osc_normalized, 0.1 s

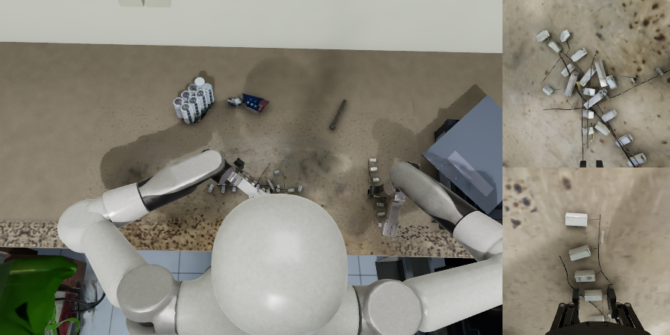R 366 -387 21, 13 -1 -99, 14 99 0, 35. L 412 81 81, 27 -21 -94, -75 57 -34, 12. Camera -10 37 1220, 36 0 -93, 2 -100 1

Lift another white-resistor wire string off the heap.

[0.000, 0.000, 0.000, 0.000, 0.000, 0.000, -0.07, -0.004, -0.005, -0.002, -0.001, 0.002, -0.005, 0.65]
